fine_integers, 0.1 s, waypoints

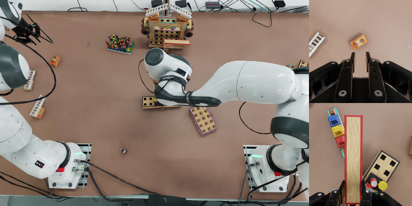R 359 22 134, 13 -14 -98, -80 -60 -3, 31. L 583 708 210, 8 1 -100, 64 -77 5, 23. Camera -49 58 1044, 33 1 -95, 1 -100 -1
35860,2152,13434,27364,-13823,2791,3103,58303,70783,21019,29291,10678,1168,2258

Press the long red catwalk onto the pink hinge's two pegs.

35845,1940,12994,27632,-13973,2764,0,58272,70739,21021,29293,10742,1144,2265
